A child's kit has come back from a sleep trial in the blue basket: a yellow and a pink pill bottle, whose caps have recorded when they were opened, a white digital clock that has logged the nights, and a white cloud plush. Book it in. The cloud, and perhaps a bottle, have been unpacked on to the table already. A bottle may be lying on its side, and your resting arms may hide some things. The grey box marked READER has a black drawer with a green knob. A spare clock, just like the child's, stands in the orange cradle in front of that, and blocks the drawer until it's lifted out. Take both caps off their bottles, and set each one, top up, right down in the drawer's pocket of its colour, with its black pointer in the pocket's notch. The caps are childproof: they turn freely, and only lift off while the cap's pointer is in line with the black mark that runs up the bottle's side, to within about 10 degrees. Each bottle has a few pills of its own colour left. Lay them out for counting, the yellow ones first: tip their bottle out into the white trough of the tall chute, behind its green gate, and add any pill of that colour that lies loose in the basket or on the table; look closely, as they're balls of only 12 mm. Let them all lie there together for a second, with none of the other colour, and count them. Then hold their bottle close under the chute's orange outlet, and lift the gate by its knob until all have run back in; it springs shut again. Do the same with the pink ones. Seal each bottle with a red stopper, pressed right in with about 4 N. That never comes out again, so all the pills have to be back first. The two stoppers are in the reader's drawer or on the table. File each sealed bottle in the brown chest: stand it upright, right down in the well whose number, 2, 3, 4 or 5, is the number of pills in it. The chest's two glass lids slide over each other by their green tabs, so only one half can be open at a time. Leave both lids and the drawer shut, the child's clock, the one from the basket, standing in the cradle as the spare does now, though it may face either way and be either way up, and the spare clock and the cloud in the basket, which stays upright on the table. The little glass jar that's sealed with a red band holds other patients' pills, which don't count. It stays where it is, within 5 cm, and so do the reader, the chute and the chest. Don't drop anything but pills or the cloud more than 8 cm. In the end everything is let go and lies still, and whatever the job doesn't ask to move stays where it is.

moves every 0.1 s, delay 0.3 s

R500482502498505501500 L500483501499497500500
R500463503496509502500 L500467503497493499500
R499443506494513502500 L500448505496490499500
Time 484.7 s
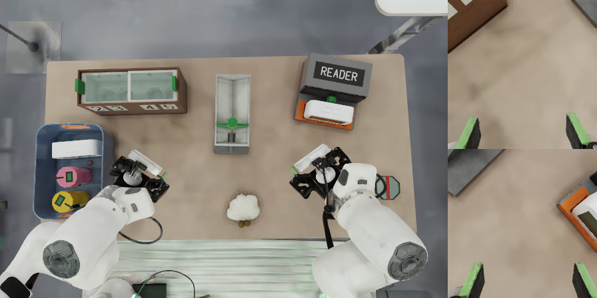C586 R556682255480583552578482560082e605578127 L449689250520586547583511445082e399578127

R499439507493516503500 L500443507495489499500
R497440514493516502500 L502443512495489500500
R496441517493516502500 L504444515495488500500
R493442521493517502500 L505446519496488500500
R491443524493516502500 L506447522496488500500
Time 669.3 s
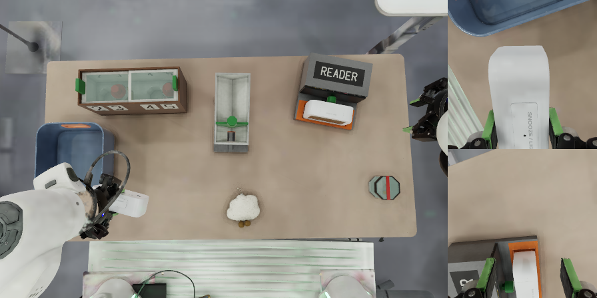C586 R619669279500600500470500405062e605582161 L428668227500600500525500597047e377582121

L434499503500500500490
L446507502
L458514502
L482527501
L496535501
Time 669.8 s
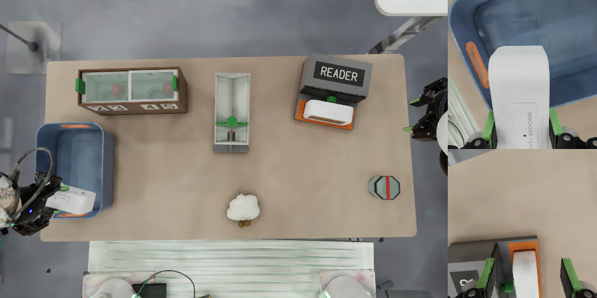C586 R619669279500600500470500405062e605582161 L393668229500600500525500597047e372585112

L504539500
L502538501
L501535501
L502535500
L501520501
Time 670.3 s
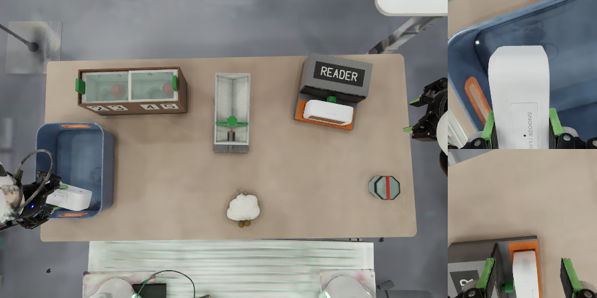C586 R619669279500600500470500405062e605582161 L386684229500600499525501597047e373584115

L500505501
L500496501
L501498498
L501500498
hold
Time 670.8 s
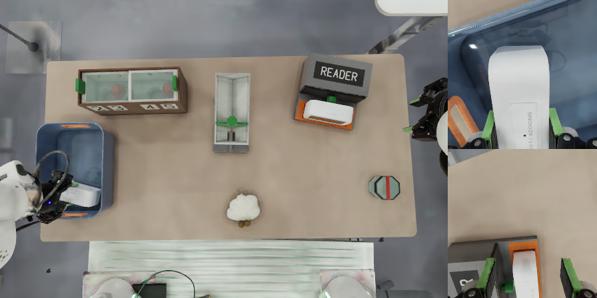C586 R619669279500600500470500405062e605582161 L386695229500600500525500597047e376582120

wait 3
L500502500
L500505500
L500507501
L499508502
L499508502
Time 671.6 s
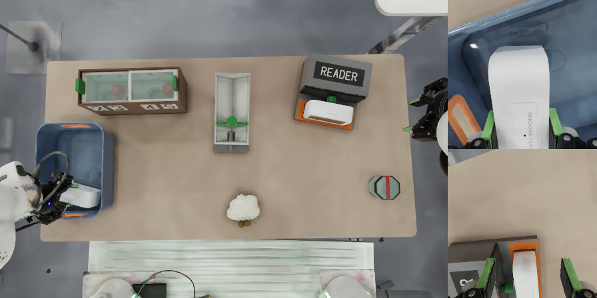C586 R619669279500600500470500405062e605582161 L386695229500600500525500597047e376583119

L499507501
L500505501
L500502501
L500502501
L500502501
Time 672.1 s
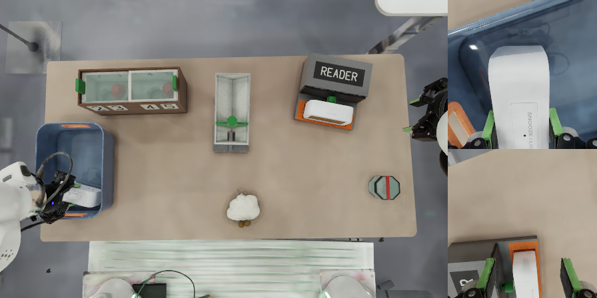C586 R619669279500600500470500405062e605582161 L386698229500600500525500597047e377582121

L500502501
L500502501
L500500500
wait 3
L500500500500500500514
L500499500500500500514
L500499500500500500514
L500499500500500500509
L500481500
L500463500
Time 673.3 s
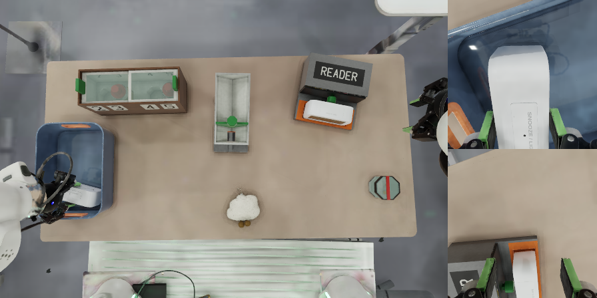C586 R619669279500600500470500405062e605582161 L386699229500600500525500597056e376582120

L508451498
L517456495499498500500
L543478493499496500500
L560494492500495500500
L569505490500495500505
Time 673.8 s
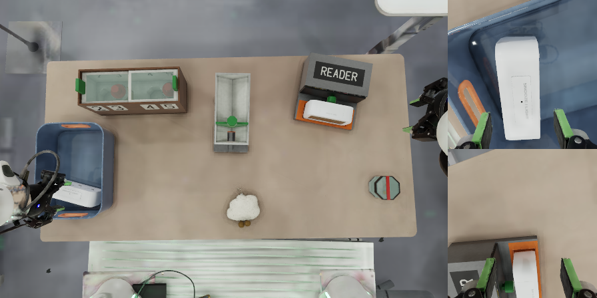C586 R619669279500600500470500405062e605582161 L388684229500600500525500597061e375584115

L565504492500494500505
L564502493500494500506
L566502493500495500500
L566502492500495500500
L564501493500494500500
